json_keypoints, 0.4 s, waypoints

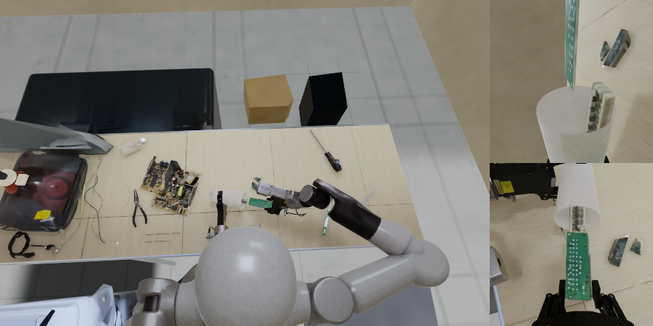R 332 -111 125, 14 50 -85, 97 -25 1, 35. L 375 84 70, 97 2 -24, -23 -16 -96, 62. Camera 67 -2 1179, 39 -1 -92, -1 -100 1
{"right": {"points": [315.7, -171.2, 227.8, 305.7, -103.9, 125.2, 358.9, -117.9, 125.6]}, "left": {"points": [258.8, 82.1, 98.9, 365.7, 77.3, 30.8, 384.9, 90.8, 109.6]}}

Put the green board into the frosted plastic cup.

{"right": {"points": [328.0, -126.1, 215.9, 333.8, -63.5, 113.2, 353.2, -68.5, 113.2]}, "left": {"points": [258.8, 81.9, 98.9, 370.4, 80.5, 50.1, 380.1, 87.4, 90.0]}}
